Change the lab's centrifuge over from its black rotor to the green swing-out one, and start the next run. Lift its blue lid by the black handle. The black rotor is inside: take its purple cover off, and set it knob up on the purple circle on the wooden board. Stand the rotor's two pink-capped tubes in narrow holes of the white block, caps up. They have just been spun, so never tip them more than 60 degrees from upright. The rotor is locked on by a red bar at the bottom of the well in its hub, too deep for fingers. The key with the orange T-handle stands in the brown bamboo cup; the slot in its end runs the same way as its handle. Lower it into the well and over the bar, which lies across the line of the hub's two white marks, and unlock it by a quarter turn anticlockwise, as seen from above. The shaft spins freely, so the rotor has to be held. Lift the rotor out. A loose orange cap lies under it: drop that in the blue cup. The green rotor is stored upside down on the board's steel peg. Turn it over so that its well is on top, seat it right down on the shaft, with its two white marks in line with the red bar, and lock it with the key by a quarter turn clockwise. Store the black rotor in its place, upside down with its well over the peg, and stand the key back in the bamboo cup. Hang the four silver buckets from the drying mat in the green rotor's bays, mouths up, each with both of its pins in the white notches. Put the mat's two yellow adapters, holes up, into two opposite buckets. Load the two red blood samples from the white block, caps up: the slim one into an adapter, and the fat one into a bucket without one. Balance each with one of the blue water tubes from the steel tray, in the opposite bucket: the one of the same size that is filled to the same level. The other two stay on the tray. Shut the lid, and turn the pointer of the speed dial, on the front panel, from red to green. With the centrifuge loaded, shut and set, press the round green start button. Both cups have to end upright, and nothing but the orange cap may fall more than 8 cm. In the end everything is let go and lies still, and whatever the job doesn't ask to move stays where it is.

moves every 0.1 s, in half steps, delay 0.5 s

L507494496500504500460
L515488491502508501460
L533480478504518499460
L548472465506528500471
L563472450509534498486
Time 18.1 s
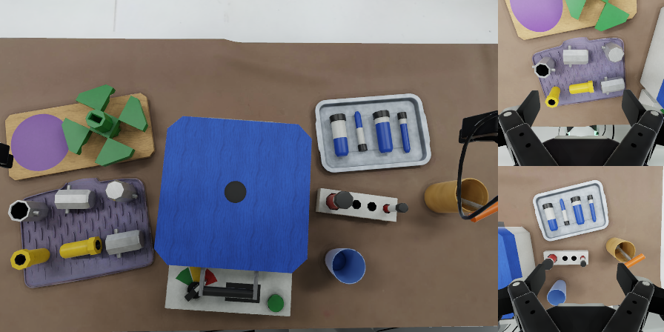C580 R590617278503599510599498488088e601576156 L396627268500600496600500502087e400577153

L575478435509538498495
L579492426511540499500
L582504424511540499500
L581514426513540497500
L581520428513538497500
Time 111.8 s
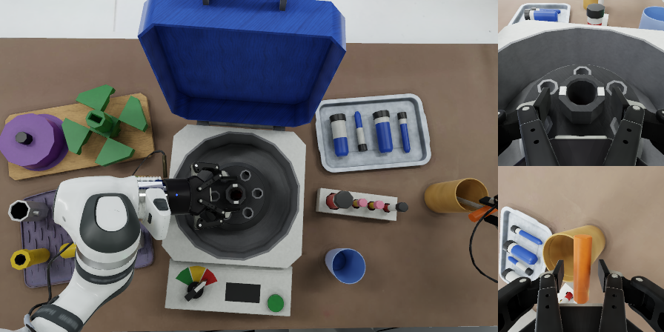C580 R634678256483592535542539418045e634582121 L496681262588547509511500401067e410581164

R500500500501500498480 L502500501500500500460
hold
hold
hold
hold
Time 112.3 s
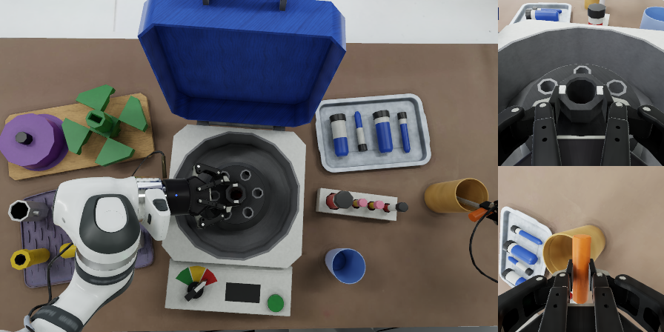C580 R634678256483592535542539418021e633582121 L496681262588547510511500401045e410581164

hold
hold
hold
hold
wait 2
R499494502498500499490
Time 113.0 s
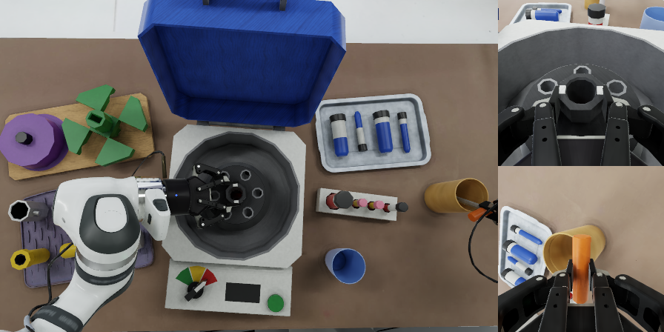C580 R634678256484592534542538418021e633581121 L496681262588547510511500401045e410581164

R497488503496500499490
R496466507491500496490
R495446511484500492490
R495412517474502489490
R495388526469504486490
R493366533465504483490
R487352542463504482490
R471352546465506485490
R459358547470508488490
R439380542477510492490
R427400533483510495490
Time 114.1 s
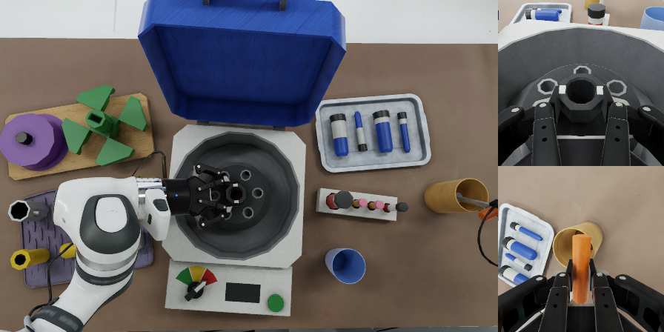C580 R633661257491598520546522414021e628579127 L496681262588547510511500401045e410581164

R416426521490512499490
R408444511493512502490
R404456502495512505490
R402462497497512505490
R400464494497512505490
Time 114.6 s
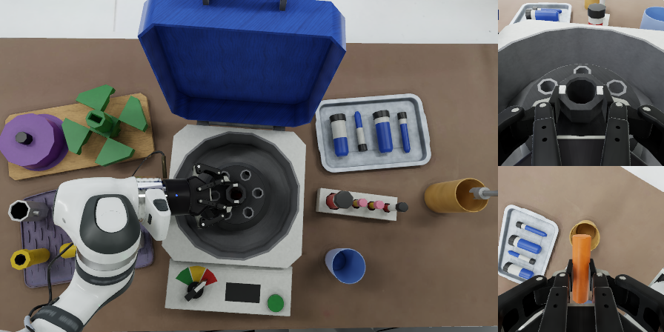C580 R624639264500600505546505411021e620576139 L496681262588547510511500401045e410581164

R400466494497512505490
R398468494497512505490
R398470496497512505490
R398472496497512505490
R398474496497512505490
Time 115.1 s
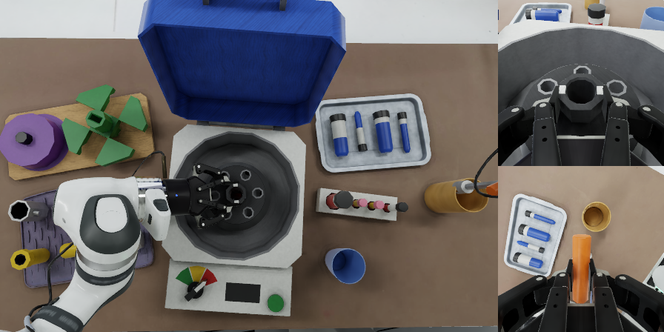C580 R607634265501600504541503409021e615575144 L496681262588547510511500401045e410581164

R398474494497512505490
R398474494497512503490
R398474494495512503490
R398476494495512503490
R398476494495512503490
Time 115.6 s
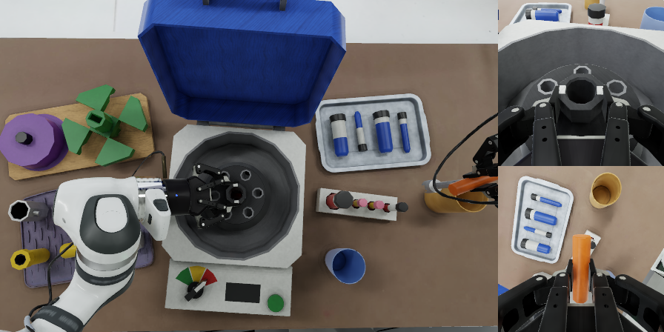C580 R589631265500600504537503407021e612575146 L496681262588547510511500401045e410581164

R398478494497512503490
R396478493497512503490
R397478491497512505490
R397478491497510505490
R399478492495510503490
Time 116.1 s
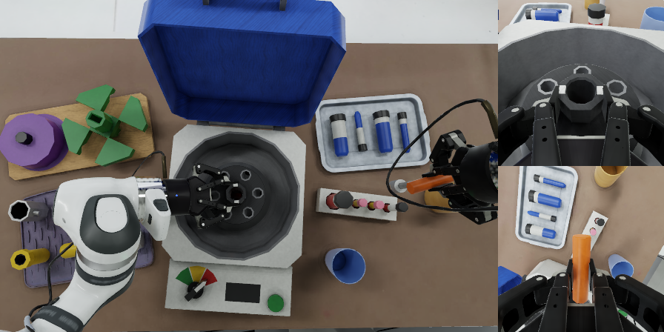C580 R573631265501600503533503406021e608575149 L496681262588547510511500401045e410581164

R399478492495512503490
R396478493495512503490
R396480493497512503490
R396480493498512501490
R397482491498512501490
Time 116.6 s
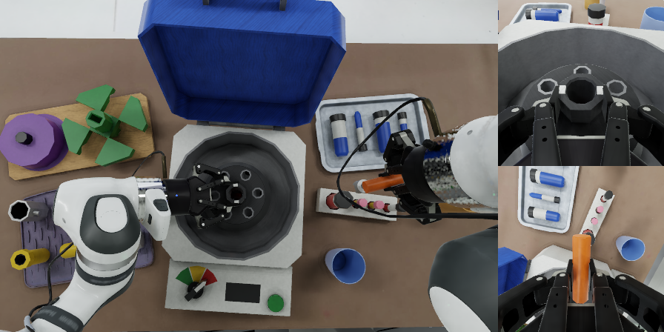C580 R553631264500600503528503404021e601575153 L496681262588547510511500401045e410581164

R395482491498512501490
R395482491495512503490
R397484491495512503490
R397486491498512501490
R397486491498510501490
